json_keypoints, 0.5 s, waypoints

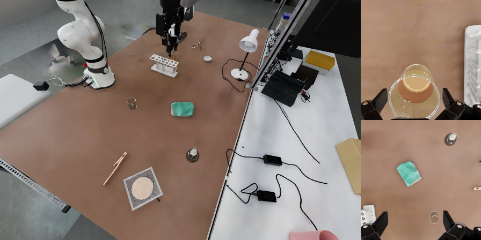R 556 -567 468, 2 1 -100, -6 -100 -1, 89. L 307 -56 77, 0 0 -100, -4 -100 0, 89. Camera 828 -1091 760, -20 55 -81, 90 44 7
{"right": {"points": [554.1, -567.6, 588.2, 559.7, -512.4, 468.7, 553.0, -621.2, 467.8]}, "left": {"points": [306.9, -55.4, 197.2, 305.0, -110.2, 77.4, 309.4, -1.3, 77.1]}}

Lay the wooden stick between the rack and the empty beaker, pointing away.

{"right": {"points": [544.6, -626.4, 530.3, 552.1, -601.2, 410.4, 541.4, -651.8, 410.3]}, "left": {"points": [328.1, -26.7, 264.9, 321.1, -80.4, 144.8, 334.9, 27.6, 145.1]}}
